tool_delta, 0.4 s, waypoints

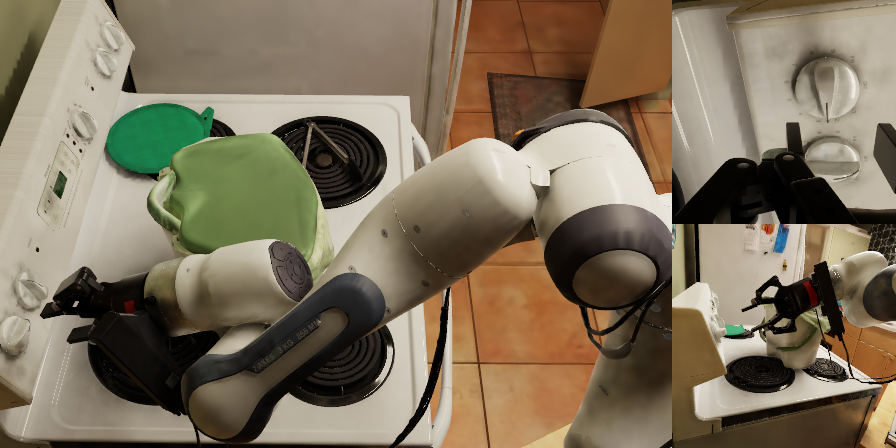R -345 847 567, -87 47 12, -45 -88 16, 46. Camera 1054, 0 76 65, 100 0 0

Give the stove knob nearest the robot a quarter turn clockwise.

R501501498501500500501
